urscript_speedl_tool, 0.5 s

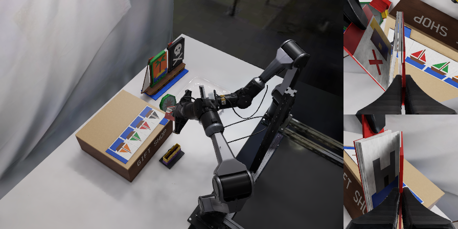R 63 922 748, -99 14 -9, -14 -43 89, 3. L 11 876 681, -40 78 48, -29 39 -88, 3. Camera 1158, 0 79 61, 100 0 0

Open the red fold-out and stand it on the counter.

speedl(in_tool([-0.019, 0.036, -0.020, 0.39, 0.07, -0.05]), a=5) # right
rq_move(255) # right
speedl(in_tool([0.064, 0.050, -0.008, 0.08, -0.07, 0.46]), a=5) # left
rq_move(255) # left
